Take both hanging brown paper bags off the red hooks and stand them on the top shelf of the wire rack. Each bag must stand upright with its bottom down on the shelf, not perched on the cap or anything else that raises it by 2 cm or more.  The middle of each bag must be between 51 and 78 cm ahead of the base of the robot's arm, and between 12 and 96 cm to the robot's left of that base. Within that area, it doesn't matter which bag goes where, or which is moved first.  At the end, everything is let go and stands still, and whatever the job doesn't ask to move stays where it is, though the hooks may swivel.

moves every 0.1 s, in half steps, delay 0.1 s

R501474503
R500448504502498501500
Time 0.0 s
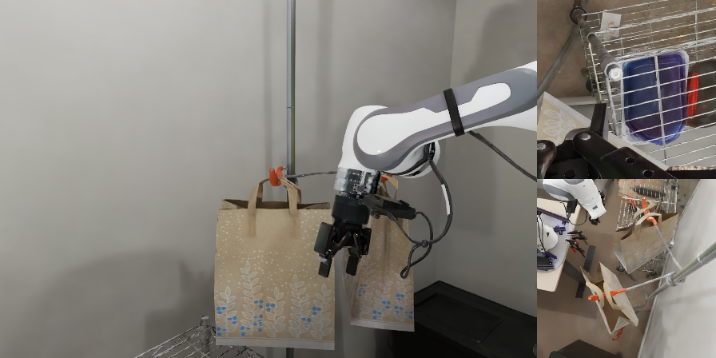C509 R532574409479597486426475437087e634488339

R502406519508490502500
R506374529513484504500
R512358550523474507500
R517356566528466511500
R521368577530460512500
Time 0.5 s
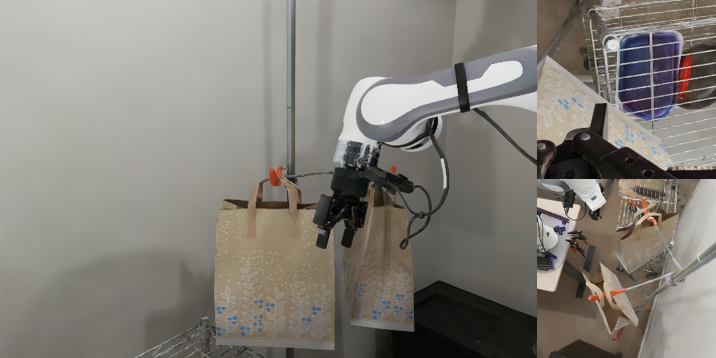C509 R530558414476597493432478430087e635489338

R520380583530456512500
R518392588527454513500
R513398593526452515500
R508406599524450516500
R503412606523450518500
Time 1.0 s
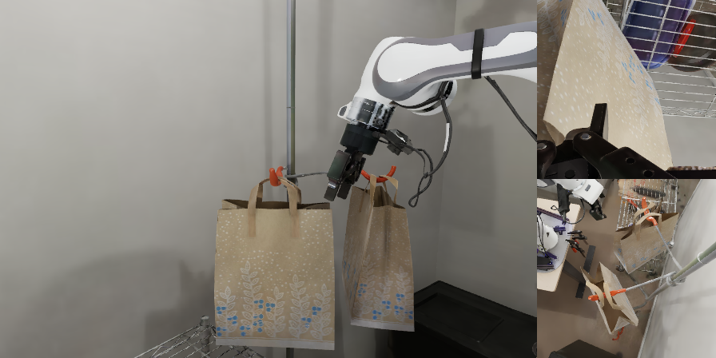C509 R533536430465593504455487412087e638489340

R493418607522450519500
R485420606518450522500
R472422604517452524500
R460424603517454526500
R455444576511464519500
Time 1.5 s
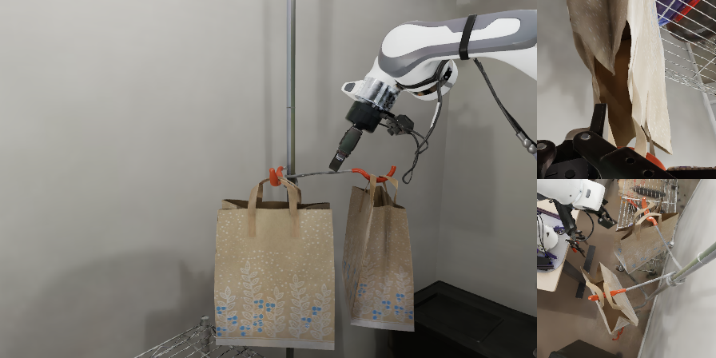C509 R534522449450586505483496401087e635488348

R456462550506474510500
R460476527503484504500
R466480515501488503500
R472482511501490503500
R478482509501490503500
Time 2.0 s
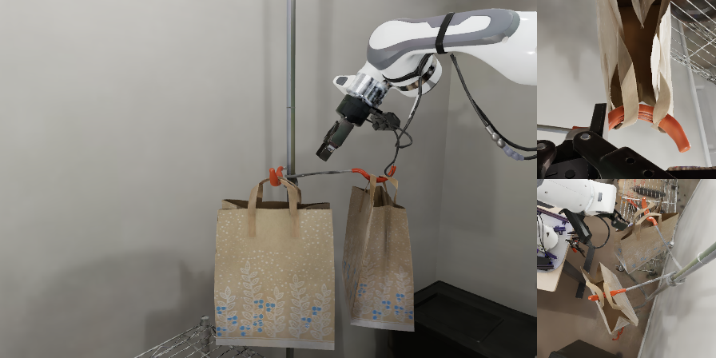C509 R528518457444583503495500400087e628487355

R480484510501492503500
R482484509499492502500
R486486506499494502500
R491488505499494502500
R494490504499494502500
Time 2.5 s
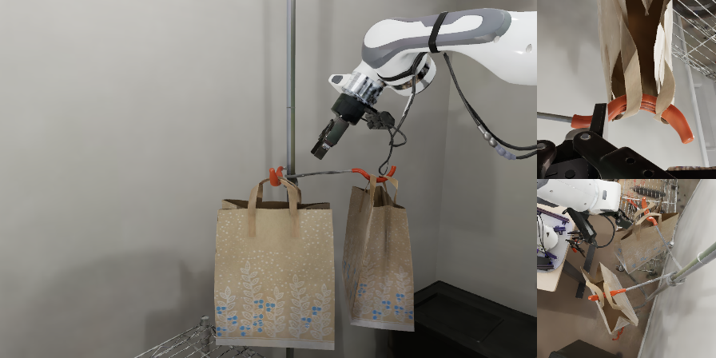C509 R525517458444583502496500400087e626487357

R496490503499494502500
R496490503
R496492503
R496494503
R497498501
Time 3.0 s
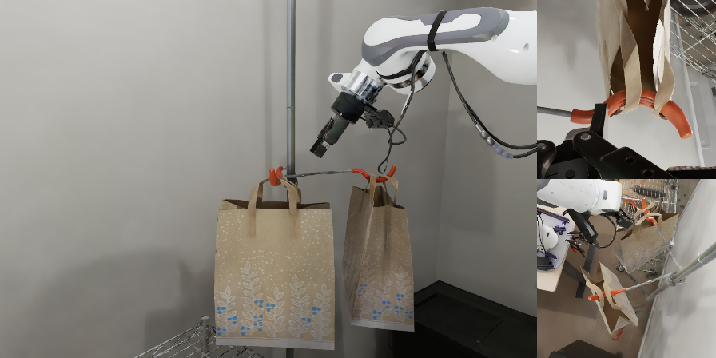C509 R525516458443582501499500400087e625487358

hold
hold
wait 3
R486518502
R471536504
R454558507
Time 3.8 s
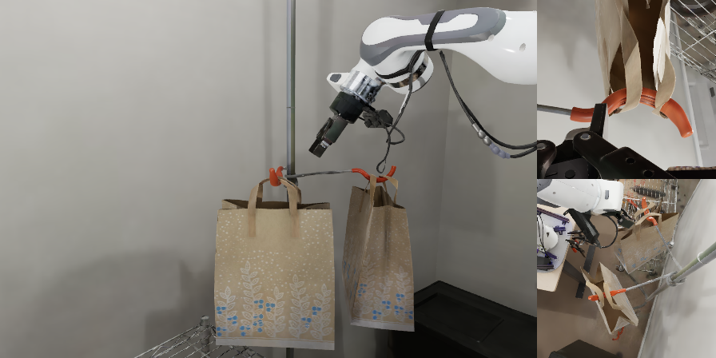C509 R524516458443582500499500400087e624487359

R446570512
R452562512
R460556510
R466546506504504502500
R470540503503504504500
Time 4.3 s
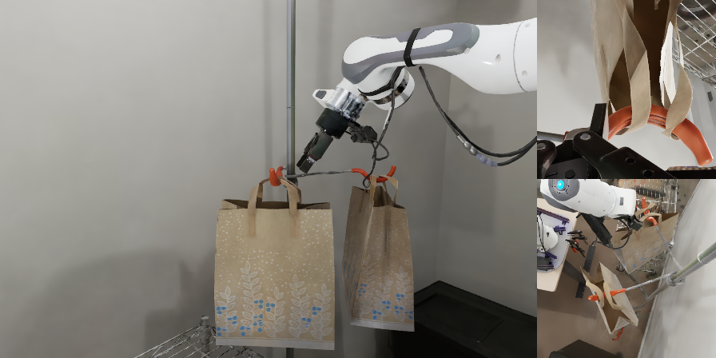C509 R516526460444583498500498400087e619487361

R475534501503504504500
R479530501503504504500
R482526500505504503500
R484524501505502503500
R483524498
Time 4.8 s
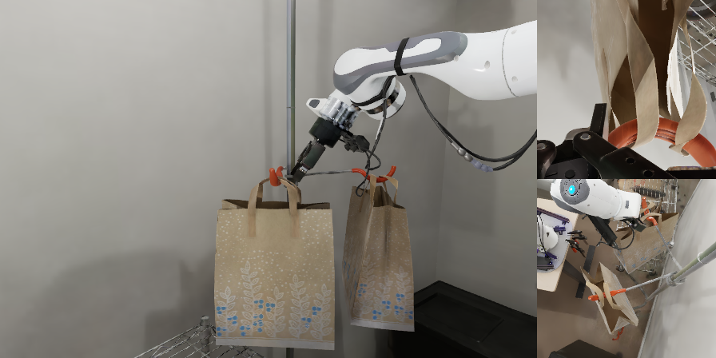C509 R512531460444583499499498400087e617487362

R485524499
R485524499
R487520500
R491514500
R494510499
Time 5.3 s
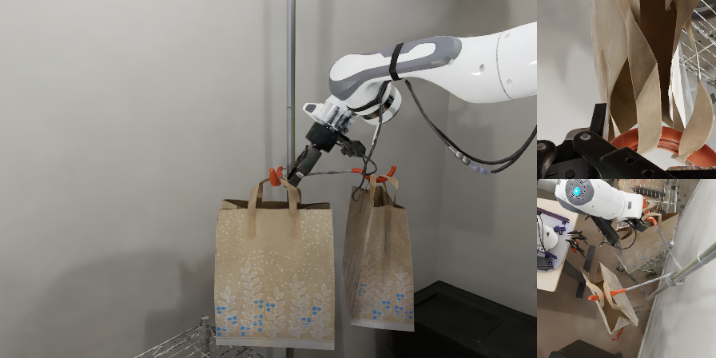C509 R510534460444583499500498400087e616487363

R496508500
R496506498
R496506498
R497506496
R502504496
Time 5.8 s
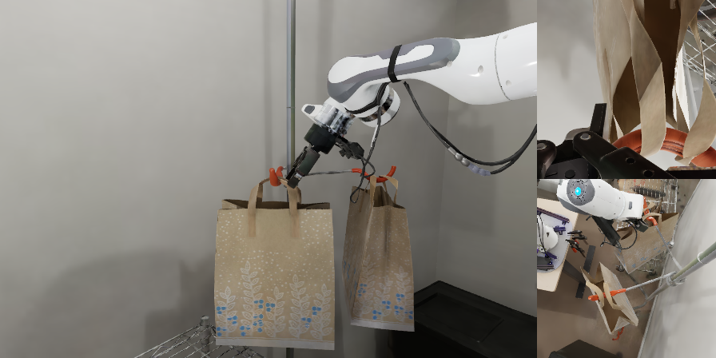C509 R509535461444583500499500400087e616487363

R504500495
R507496495
R506494496
R504496497
hold
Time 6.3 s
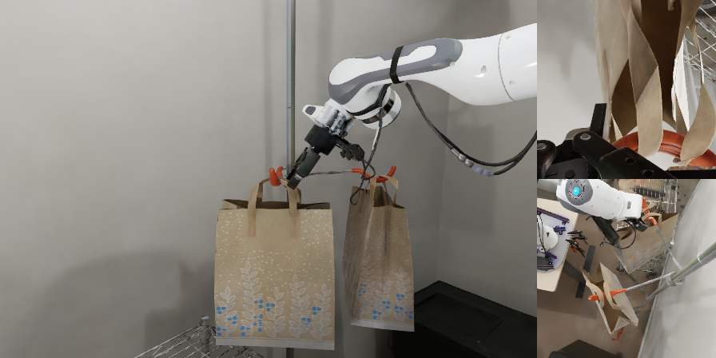C509 R509535460443582501499500400087e617487362

hold
hold
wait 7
R498502504500500500460
R498502504500500500460
R498502504500500500460
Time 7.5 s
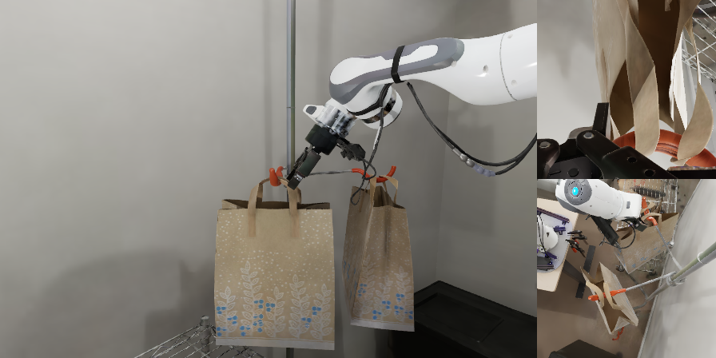C509 R509535460443582501499500400080e617487362

R498500504500500500460
R501500503500500500460
R499498502500502500460
R499498502500500500460
R499498502500500500460
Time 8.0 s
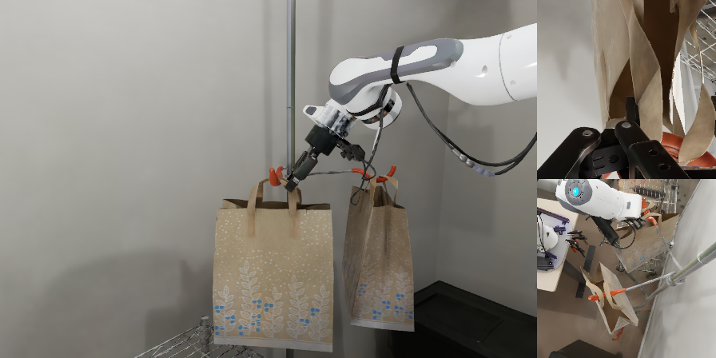C509 R509536460443582501499500400050e617487362

R499498502500500500460
hold
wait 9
R501490498493500501490
R502482496488500503490
R501476494483500503490
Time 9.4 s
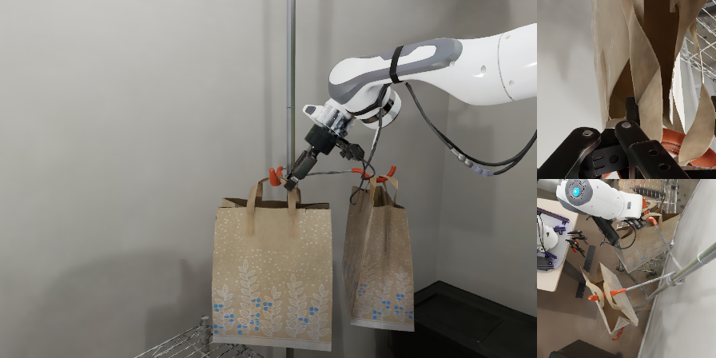C509 R509535460442582500499499400050e616487362

R502472492479500501490
R501472489479500501490
R499474488477500502490
R498476486477502502490
R499476484475502501490
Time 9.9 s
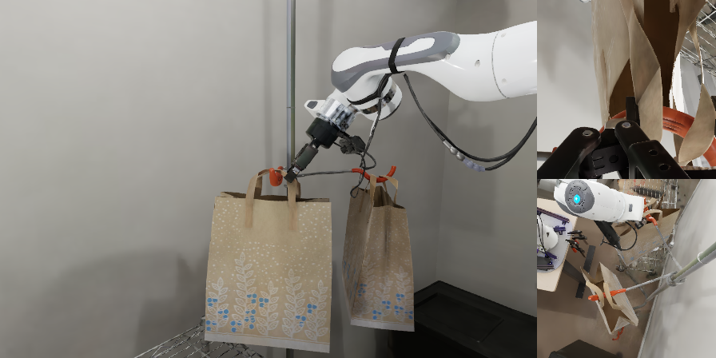C509 R509530459440579491500489401050e614488364

R496474476476504499490
R495472469476504499490
R493472459481504498490
R492474452486504498490
R491474445490504497490
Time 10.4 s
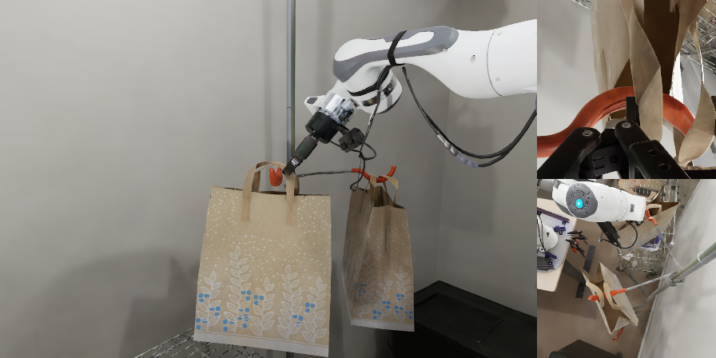C509 R508525455438577483501479402050e613488366

R492474434490504497490
R493476426493502497490
R500482427495504496490
R506490432497504496490
R512500439498504495490
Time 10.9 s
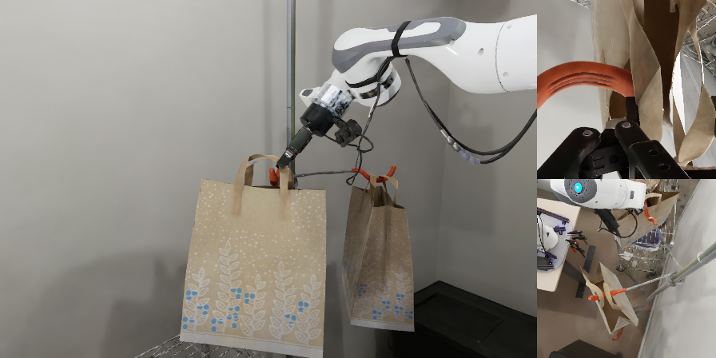C509 R504520447438576481502476403050e614488364

R512506448500506496490
R512508457503506495490
R510510460503506495490
R510510460503506495490
R509510462503508495490
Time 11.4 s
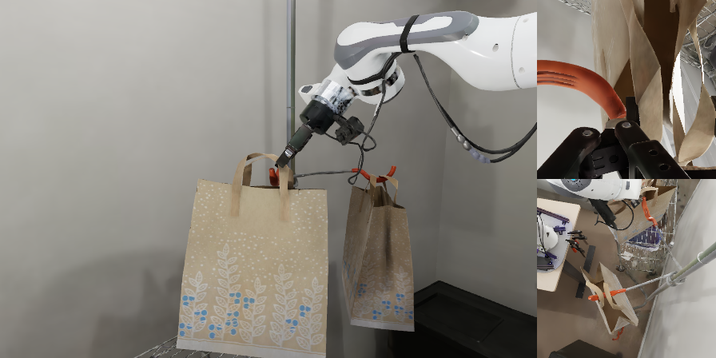C509 R503519441438576480502477403050e618487361

R509508462503508495490
R511508468502508496490
R512508475500506496490
R514508480500506496490
R514510485500506496490
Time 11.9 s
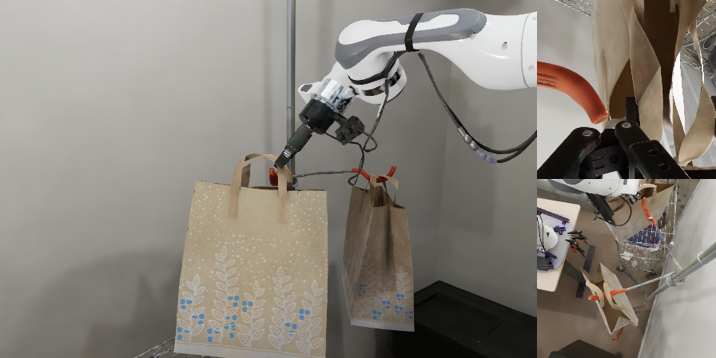C509 R502519438438576481502478403050e620487359

R514510485500506496490
R514510485500506496490
R511506486499506497490
R508502488
R503500493
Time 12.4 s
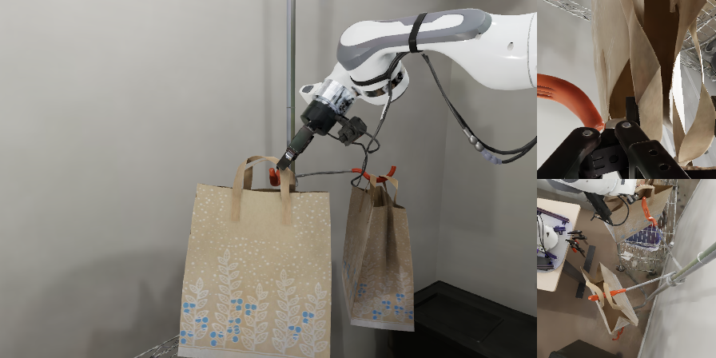C509 R504520437439577482500477403050e621487358

hold
hold
R496502503
R496502503
R496500503
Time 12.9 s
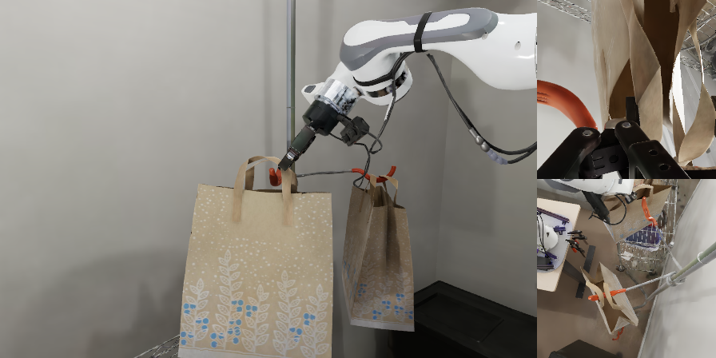C509 R504521436439577483499477403050e623487357

R498500504
R498500504
R498500504
R498500504
R498500504
R486500482505502498490
R474500461507504499490
R455502441512508497490
R447504426516512494490
R449506427518516495490
R447506430518518495490
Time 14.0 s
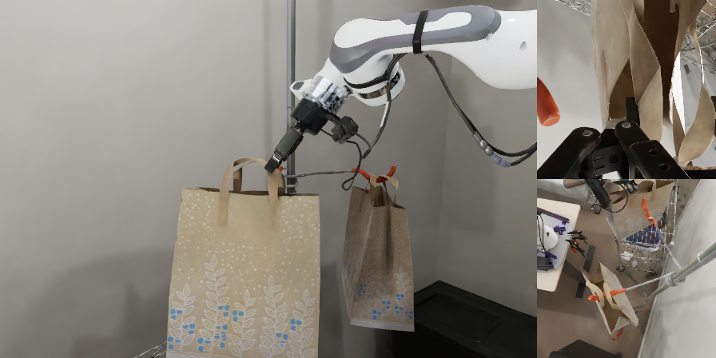C509 R496521429440580491494485401050e623486354

R448508437516520494490
R446510441516522494490
R463508458511518496490
R459510460509518495490
R453510464506522496490
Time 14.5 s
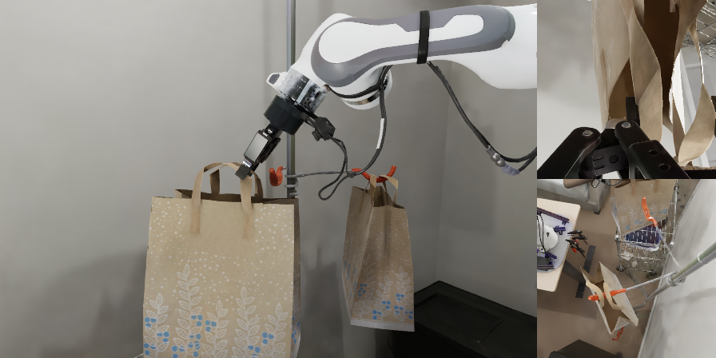C509 R483521417443582507482495402050e622486351

R439512460506524496490
R449512471504518497490
R444512473502518496490
R438508477499522497490
R426506473499526497490
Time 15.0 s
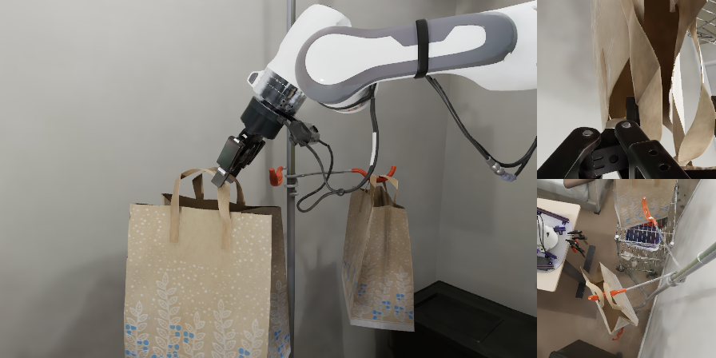C509 R474523407445582516471499404050e618486350

R438504481499520497490
R434504481499520497490
R429504481496522498490
R420506473496524498490
R436506480497518496490
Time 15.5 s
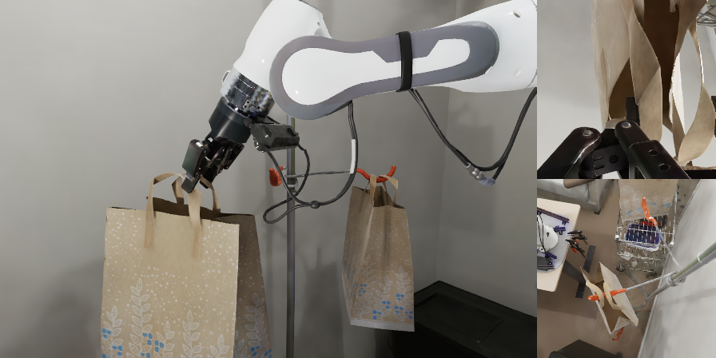C509 R462524400448582523458499409050e610487351

R434510480495520496490
R433512477496522494490
R426512469495526493490
R439510475496520494490
R436516476495520493490
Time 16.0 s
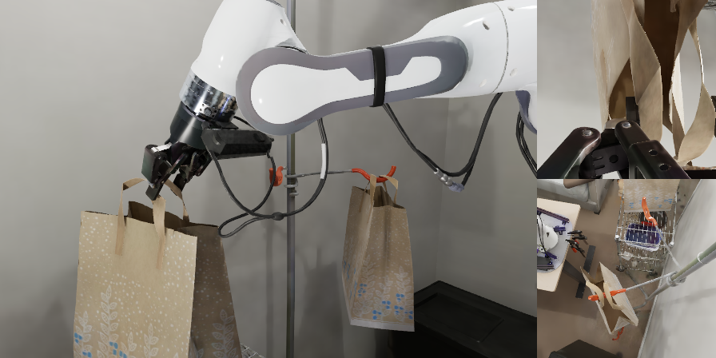C509 R450526392450582529447498415050e600489355

R433520477496522494490
R427524472496524494490
R440522478496520494490
R448532484496516494490
R459538494496514494490
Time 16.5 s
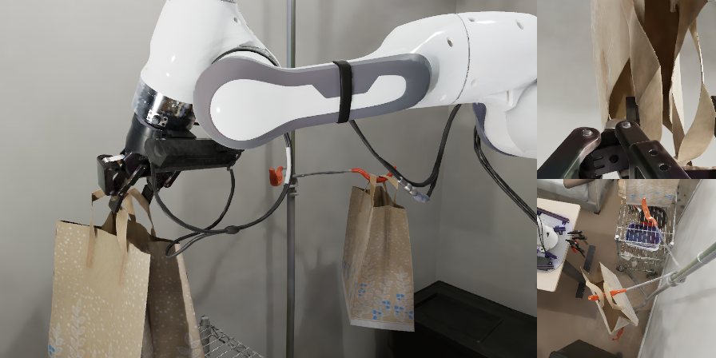C509 R438530384454583533438497421050e587494357

R468540498496514494490
R474538499498512495490
R480530499499510493490
R488526503499508493490
R495522506501506494490
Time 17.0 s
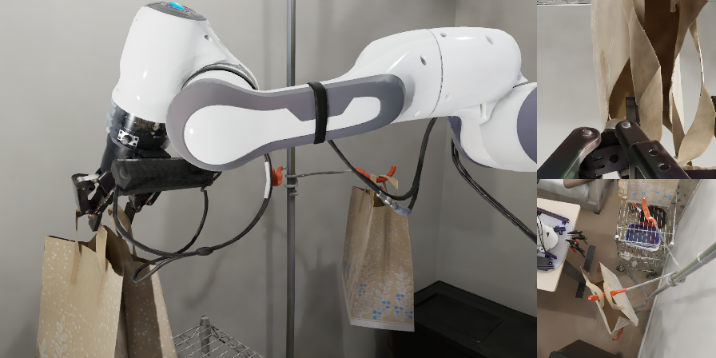C509 R432536381456583534434495425050e581497358

R499522511501506494490
R501522512501504494490
R501524512501504494490
R502524510500504496490
R502520510
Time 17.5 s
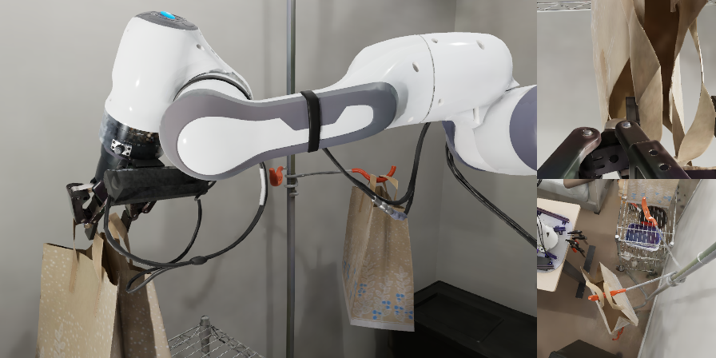C509 R431540381457584534433495426050e579498358

R504514511
R504510511
R504508511
R504508511
R504508511
R504508511
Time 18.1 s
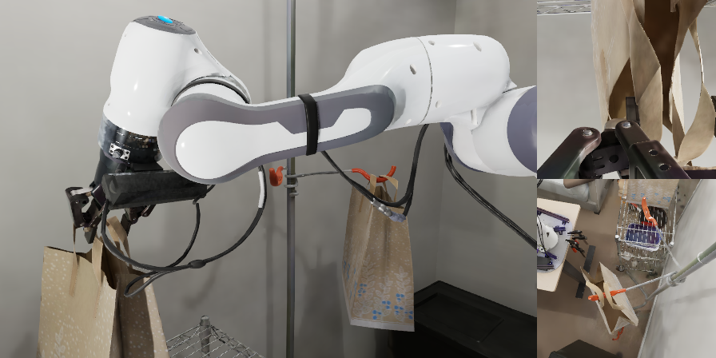C509 R431541381458584534432495427050e578498358

R505506509
R505504504
R504502502
R504500500
R504500500
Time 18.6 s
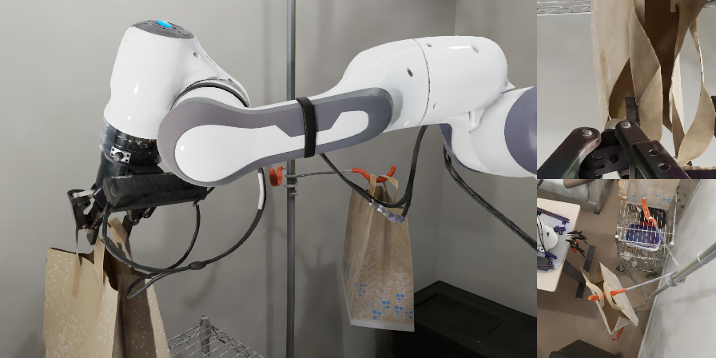C509 R431542382458584534432496427050e578499359

R504498500
hold
hold
hold
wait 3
R503496499500500500537
